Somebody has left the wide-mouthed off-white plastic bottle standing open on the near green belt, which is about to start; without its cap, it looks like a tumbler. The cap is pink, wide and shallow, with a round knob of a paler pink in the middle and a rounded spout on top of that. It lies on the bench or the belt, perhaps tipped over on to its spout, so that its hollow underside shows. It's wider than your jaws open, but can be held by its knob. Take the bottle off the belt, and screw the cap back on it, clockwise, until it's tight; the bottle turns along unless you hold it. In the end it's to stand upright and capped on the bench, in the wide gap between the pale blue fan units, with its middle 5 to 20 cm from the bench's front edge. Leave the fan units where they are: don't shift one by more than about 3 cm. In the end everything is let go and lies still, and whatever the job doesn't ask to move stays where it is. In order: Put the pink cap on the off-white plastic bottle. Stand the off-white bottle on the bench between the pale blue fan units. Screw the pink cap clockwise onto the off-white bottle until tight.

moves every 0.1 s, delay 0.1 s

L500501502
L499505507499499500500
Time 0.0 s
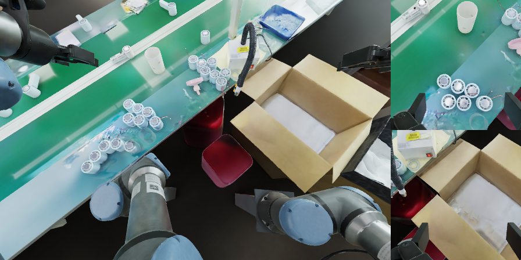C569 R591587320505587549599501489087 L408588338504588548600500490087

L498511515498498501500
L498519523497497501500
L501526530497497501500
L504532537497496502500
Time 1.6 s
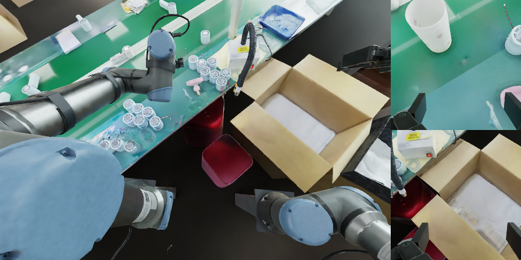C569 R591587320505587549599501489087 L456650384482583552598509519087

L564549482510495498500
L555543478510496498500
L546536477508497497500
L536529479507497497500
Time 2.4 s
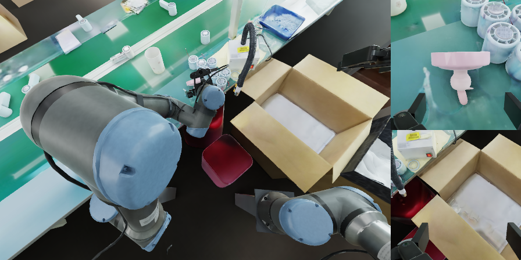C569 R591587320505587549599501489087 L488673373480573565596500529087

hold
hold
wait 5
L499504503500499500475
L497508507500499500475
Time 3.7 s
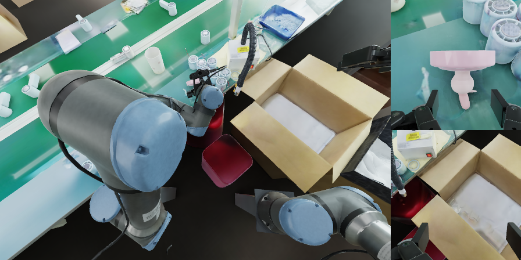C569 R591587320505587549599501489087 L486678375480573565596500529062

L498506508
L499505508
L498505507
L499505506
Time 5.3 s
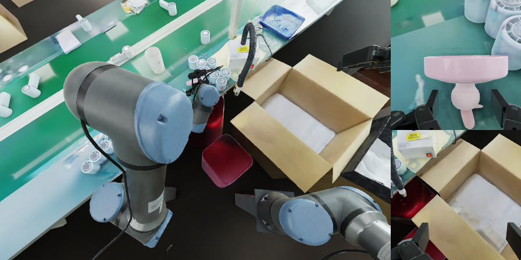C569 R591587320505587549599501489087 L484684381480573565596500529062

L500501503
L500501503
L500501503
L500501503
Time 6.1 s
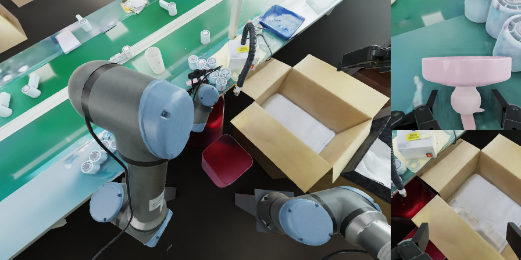C569 R591587320505587549599501489087 L484686383480573565596500529062

L500500502
hold
hold
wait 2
L501500500500500500460
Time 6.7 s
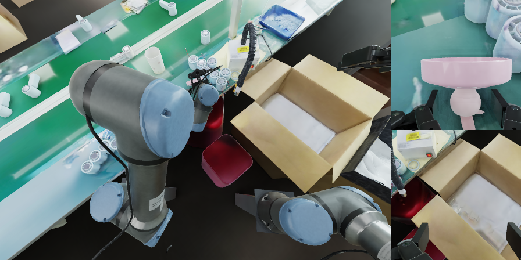C569 R591587320505587549599501489087 L484686383480573565596500529062

L500500500500500500460
L500500500500500500460
L500499500500500500460
L500499500500500500465
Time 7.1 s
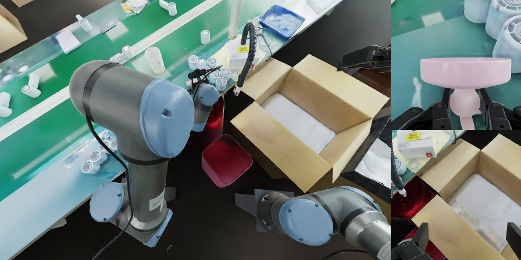C569 R591587320505587549599501489087 L484686383480573565596500529034

L500499500500500500465
L500493500500500500465
L500487500
L501482500
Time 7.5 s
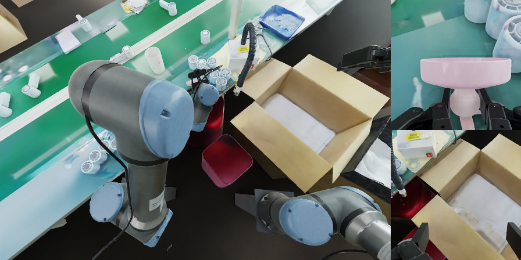C569 R591587320505587549599501489087 L483685383480574565596501529034

L501482500
L501482500
L500481501
L500481501
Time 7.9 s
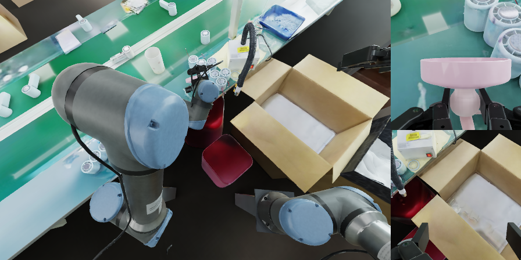C569 R591587320505587549599501489087 L483679383480574565596501529034

L500486501
L501486500499499499490
L501485500496499499490
L500481500495499499490
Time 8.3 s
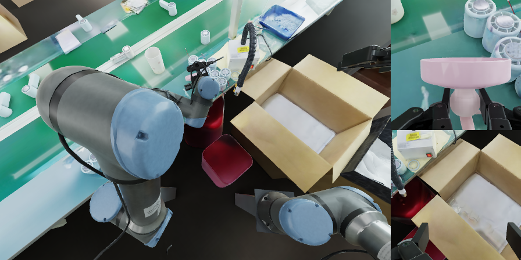C569 R591587320505587549599501489087 L484675383480574564595501530034

L500482500495500499490
L500482500495500499490
L500481500495500498490
L500481500495500499490
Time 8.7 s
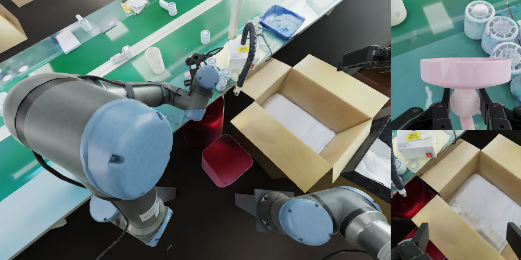C569 R591587320505587549599501489087 L483669383480579558595502530034

L500486500496500499490
L500486500496500499490
L499485500495499499490
L499481500495499499490
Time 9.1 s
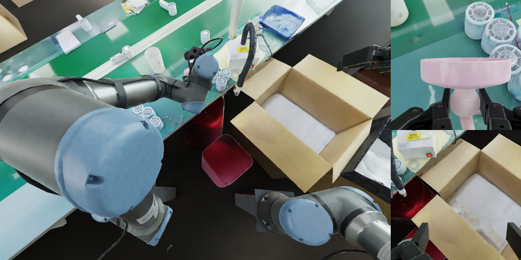C569 R591587320505587549599501489087 L483664383481583553595503530034

L499482499495500499490
L499482499495500499490
L500482499494500499490
L500481500495499499490
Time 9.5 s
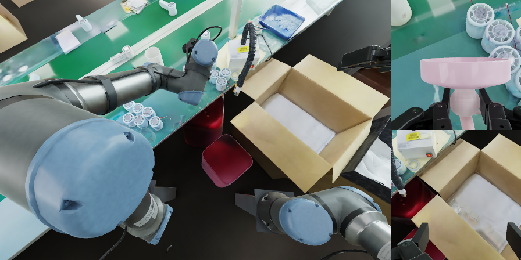C569 R591587320505587549599501489087 L483658382482587546595504530034

L499485499496500499490
L499485499496500499490
L499485499495500499490
L499482499495500499490
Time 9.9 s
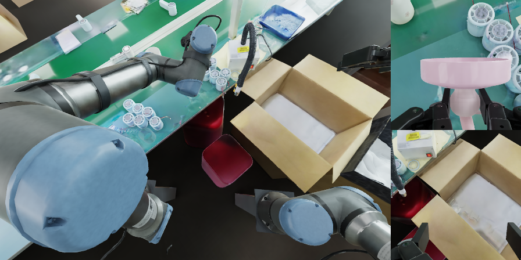C569 R591587320505587549599501489087 L483653381483590540595505530034

L498482499495500499490
L498482499495500499490
L498482499495499499490
L499482498495499499490
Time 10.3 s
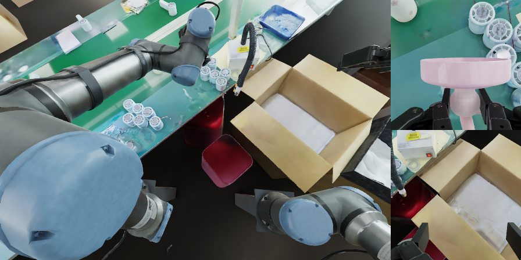C569 R591587320505587549599501489087 L482647381484593534595506529034

L499485499496500499490
L499485499496500499490
L498485499495500499490
L498482498495500499490
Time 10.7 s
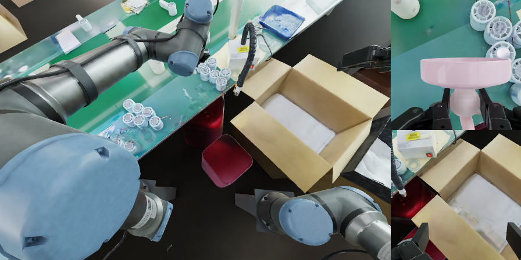C569 R591587320505587549599501489087 L481642380485595528595507529034

L497482498495500499490
L498482497495500499490
L498482498495499499490
L498482498495500499490
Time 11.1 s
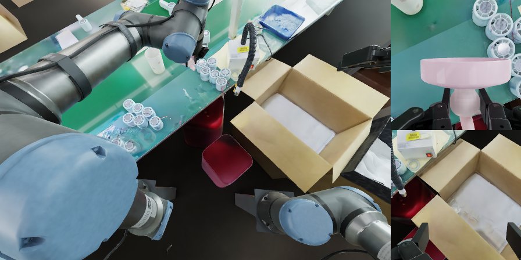C569 R591587320505587549599501489087 L481636379486597521595508529034

L498485499496500499490
L499491499
L500496500
hold
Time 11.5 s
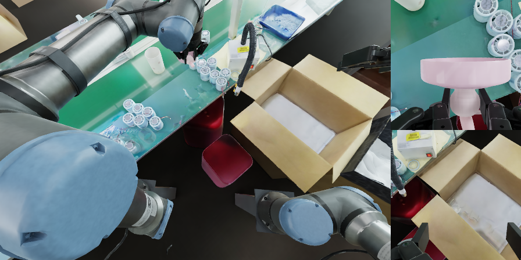C569 R591587320505587549599501489087 L480632379487598516595508529034

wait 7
L498502499499500500490
L493507495495499499490
L485514488489498498490
L478521481483496495490
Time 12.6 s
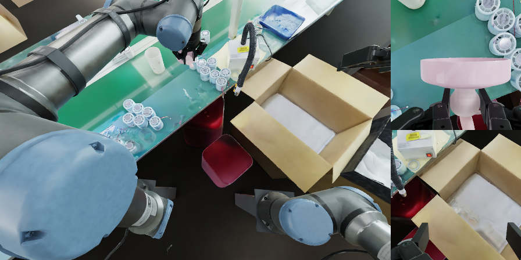C569 R591587320505587549599501489087 L478633378488598513595508529034

L473525475478495493490
L470526469475493490490
L470522462472491487490
L472516459470488484490
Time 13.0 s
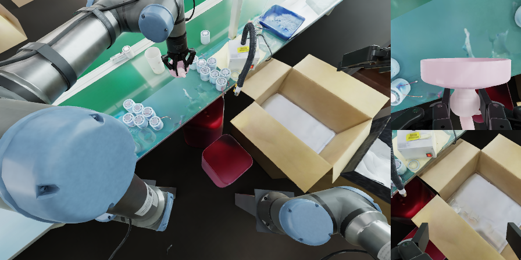C569 R591587320505587549599501489087 L469641368498599485594507534034

L476508457469486481490
L480498460470483478490
L484486465471480476490
L488478472472477475490
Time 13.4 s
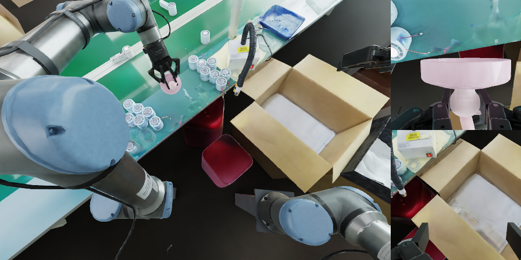C569 R591587320505587549599501489087 L460642353529583453586499550034

L490471482474475475490
L490466494477473475490
L489464503480473477490
L488464510482473479490
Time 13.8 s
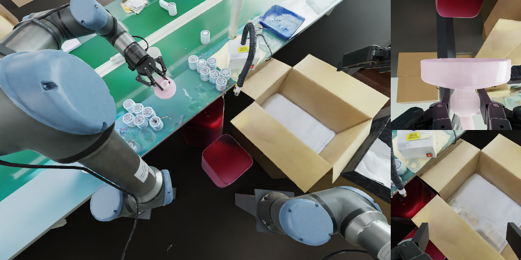C569 R591587320505587549599501489087 L457630347568551447564493576034

L486467515484475482490
L484471518487477484490
L485477518490481487490
L487483515492485491490
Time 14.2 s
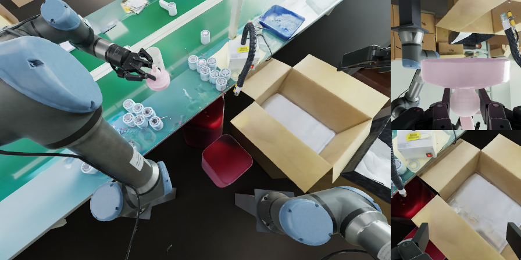C569 R591587320505587549599501489087 L451618352591524466536497593034

L492492509495491494490
L496497503497496498490
L500501500
hold
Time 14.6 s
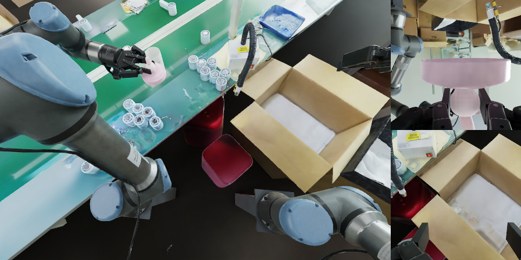C569 R591587320505587549599501489087 L448614355595516475525500597034

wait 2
R498499504
R492498514501498501500
R482495531502495501500
R471494548504492502500
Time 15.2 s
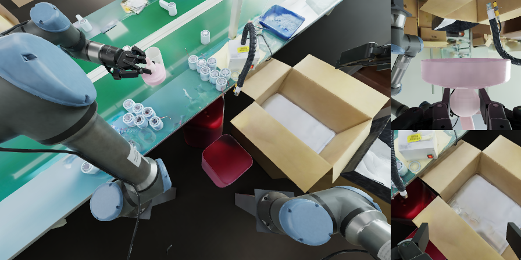C569 R589586324504587550600501491087 L449614355595516475525501597034

R461493563505490503500
R451496575506489504500
R440499585506487504500
R429505592507485503500
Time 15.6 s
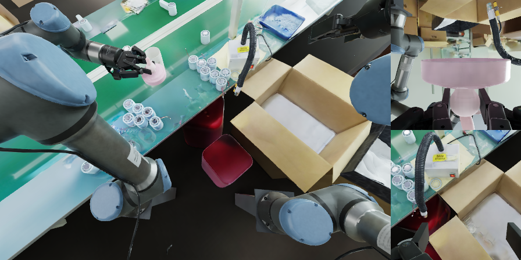C569 R574585347494583555600505503087 L449614355595516475525501597034

R420511596508483504500
R411520597509482504500
R403529596510481505500
R396539590511481505500
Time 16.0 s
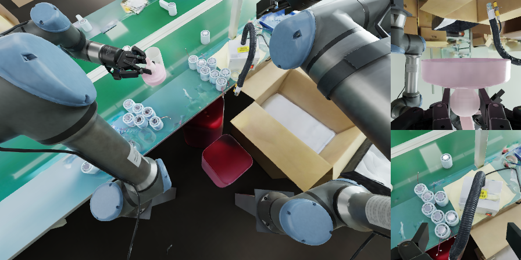C569 R543589382477576561596509525087 L449614355595516475525501597034

R392549582511480505500
R390558571511480505500
R390567559511480504500
R393573546511481505500
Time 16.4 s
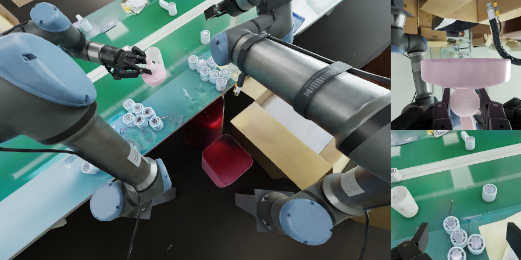C569 R503608410457565562586510550087 L449614355595516475525501597034

R398578533510482504500
R406580521510483504500
R415579509510484504500
R426576500509485504500
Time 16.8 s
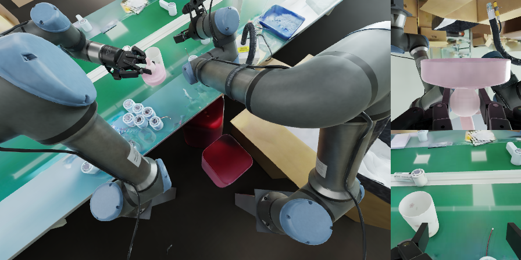C569 R470632421441555559574507567087 L449614355595516475525501597034

R437570493508486504500
R449561489507488503500
R461551487506491502500
R472538489505494501500
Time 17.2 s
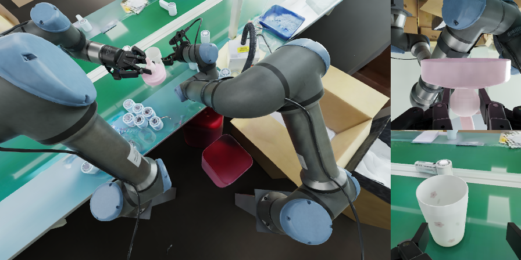C569 R445660419427545552559502581087 L449614355595516475525501597034

R483524493503496501500
R492510497
R497503499
hold
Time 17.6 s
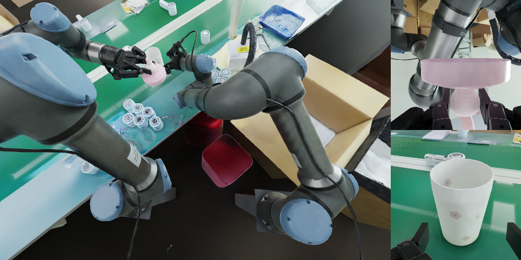C569 R439668416425542550555500583087 L449614355595516475525501597034

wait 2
R494502502
R489503505
R487504506
R488504507
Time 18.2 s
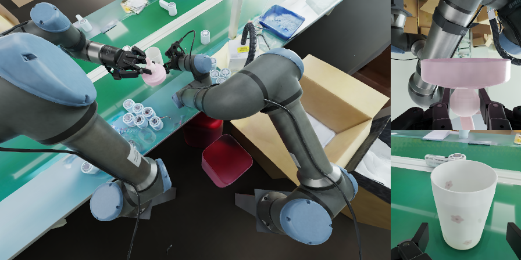C569 R436669417424542550555500583087 L449614355595516475525501597034

R488505507
R489505507
R490505506
R490505506
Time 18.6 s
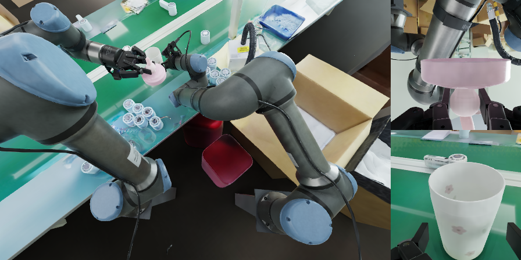C569 R432670420424542550555500583087 L449614355595516475525501597034

R490505506
R492505505
R494504504
R494504504
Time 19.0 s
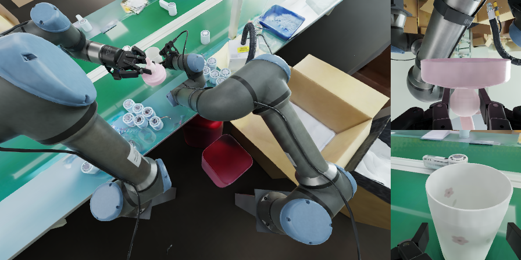C569 R429671422424542550555500583087 L449614355595516475525501597034

R494504504
R495504504
R496503503
R496503503
